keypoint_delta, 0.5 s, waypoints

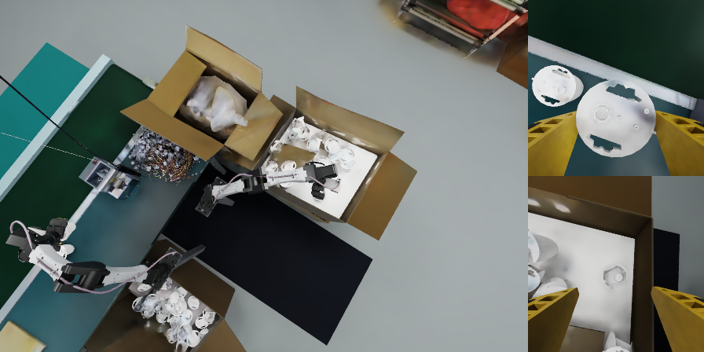R 318 1208 131, 49 83 -28, -37 -9 -92, 93. L -974 1123 -94, -41 90 18, 22 -9 97, 87. Camera 1267, 0 99 16, 100 0 0

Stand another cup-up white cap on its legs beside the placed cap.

R520604495482516492477499487 L496571503503515474509497484
